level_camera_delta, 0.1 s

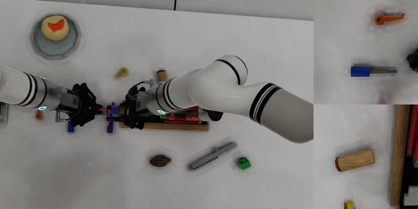R -68 873 169, -51 86 2, -4 0 -100, 22. L -131 868 172, 51 86 -1, 3 0 100, 6. Camera 910, 0 98 21, 100 0 0

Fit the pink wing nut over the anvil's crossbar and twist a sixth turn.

R500500500500500500490 L501501499500500501494
